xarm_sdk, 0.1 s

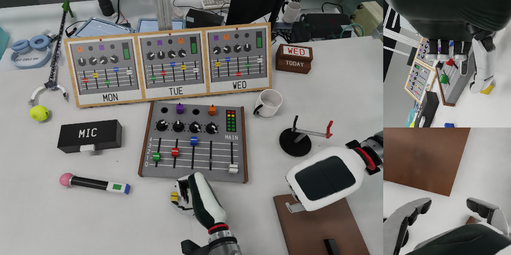R 208 -320 149, 0 0 -100, -26 97 0, 51, tips 30 98 209, 31 162 208, 11 102 144, -14 105 142, -31 108 141. L 280 39 60, 24 77 -59, 96 -29 0, 46, tips -31 93 213, -34 151 215, -14 98 148, 10 103 143, 26 109 141. Camera 157 -4 779, 46 -5 -89, -12 -99 0
right.set_servo_cartesian([207.9, -319.6, 149.4, -180.0, 0.1, -165.1])
right.set_gripper_position(464)
right.move_thumb(29.8, 97.7, 208.6)
right.move_index(30.7, 162.5, 208.2)
right.move_middle(10.9, 102.2, 144.1)
right.move_ring(-14.0, 104.6, 142.2)
right.move_little(-31.4, 107.9, 141.3)
left.set_servo_cartesian([279.8, 38.9, 60.0, 179.6, -54.0, 73.5])
left.set_gripper_position(408)
left.move_thumb(-30.8, 93.1, 213.4)
left.move_index(-33.6, 151.3, 214.7)
left.move_middle(-14.5, 97.8, 147.9)
left.move_ring(9.7, 103.4, 143.3)
left.move_little(26.4, 108.7, 140.8)

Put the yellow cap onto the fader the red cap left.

right.set_servo_cartesian([207.9, -319.7, 149.4, -179.9, 0.0, -165.2])
right.set_gripper_position(480)
right.move_thumb(29.7, 98.0, 208.4)
right.move_index(30.6, 161.7, 208.2)
left.set_servo_cartesian([279.8, 44.4, 51.1, 179.6, -45.5, 75.6])
left.set_gripper_position(474)
left.move_thumb(-30.7, 93.3, 213.3)
left.move_index(-33.5, 151.1, 214.7)
left.move_little(26.4, 108.7, 140.6)
